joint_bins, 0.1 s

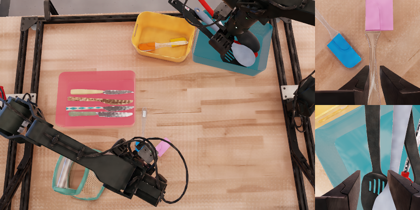R joints -43 92 67 -51 -2 -2, 223 -217 109, 13 20 -97, 75 -66 -4, 28. L joints -29 124 99 -60 -18 -73, -168 56 71, 23 -23 -94, -72 -70 -1, 10. Camera -237 16 936, 28 -1 -96, -4 -100 0

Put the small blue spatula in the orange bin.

145 131 129 129 131 157 90 142 112 112 133 134 148 0
